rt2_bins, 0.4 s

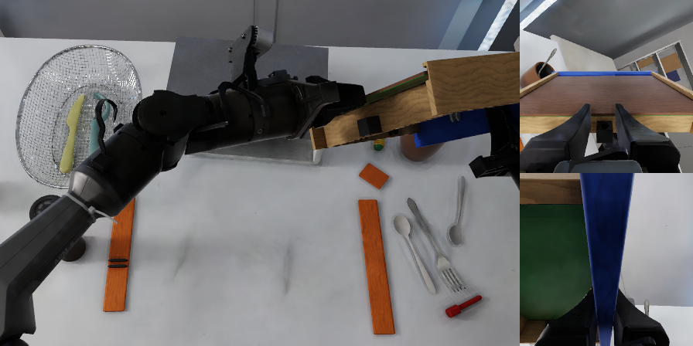R 409 -297 322, 94 34 8, 35 -90 -24, 12. L 385 -96 360, 38 -90 -22, -37 -36 86, 27. Camera 5 7 861, 49 -1 -87, 2 -100 3

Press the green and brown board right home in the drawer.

0 128 128 128 128 129 125 255 132 121 126 128 128 128 183
